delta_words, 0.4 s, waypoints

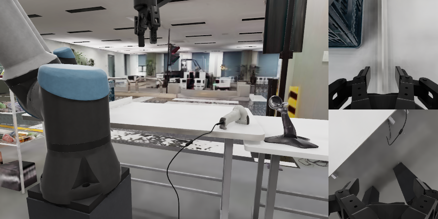R -57 -95 682, 4 100 1, 51 -1 -86, 85. L -397 177 984, 12 90 41, 96 0 -28, 40. Camera 225, 0 19 98, 100 0 0

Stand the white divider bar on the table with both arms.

R right 0 L down 15 tipaway 0 close 10
